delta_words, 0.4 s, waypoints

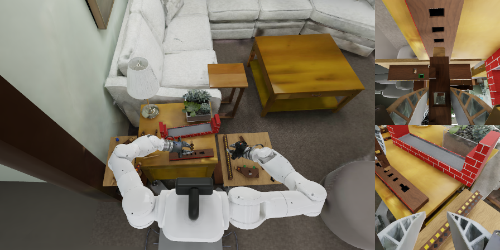R 272 1237 520, -55 68 49, 67 0 74, 35. L 13 1277 534, 87 49 5, -6 -1 100, 24. Camera 1389, -1 87 50, 100 1 0

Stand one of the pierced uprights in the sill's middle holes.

R right 1 down 1 near 2 tipaway 0 close 1 L left 1 down 13 ccw 1 tipright 2 close 24
